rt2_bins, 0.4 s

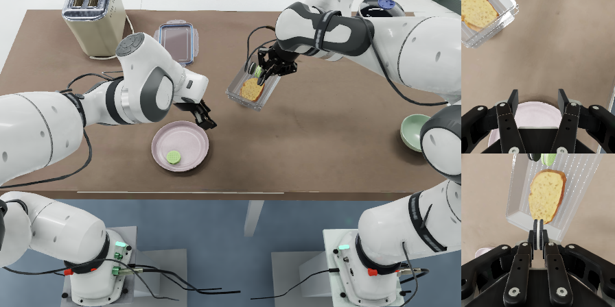R 492 -99 140, 4 40 -92, -18 -90 -40, 13. L 338 68 129, 7 -41 -91, -94 -34 8, 56. Camera -167 9 911, 45 0 -89, 1 -100 1

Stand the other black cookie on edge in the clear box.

0 158 121 121 97 131 106 216 105 161 112 159 138 153 92
